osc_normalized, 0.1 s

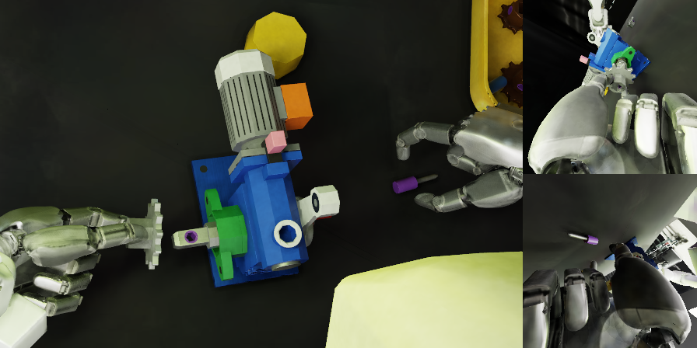R 411 -202 48, -15 48 -87, -95 -30 0, 45, tips -52 -70 200, -47 -123 200, -22 -77 100, -1 -79 92, 17 -86 81. L 321 133 95, 1 -100 -9, 23 9 -97, 26, tips -45 81 195, -44 117 197, -21 76 100, 0 78 94, 19 84 83. Camera 140 211 900, 29 -24 -93, -3 -97 24

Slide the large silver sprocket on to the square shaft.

[0.000, 0.000, 0.000, 0.000, 0.000, 0.000, -0.01, 0.000, 0.000, 0.000, 0.000, 0.000, 0.000, 0.000, 0.000, 0.000, 0.000, 0.000, 0.000, 0.000, 0.000, 0.000, -0.016, -0.007, -0.040, -0.053, 0.133, 0.110, 1.00, 0.000, 0.000, 0.000, 0.000, 0.000, 0.000, 0.000, 0.000, 0.000, 0.000, 0.000, 0.000, 0.000, 0.000, 0.000]
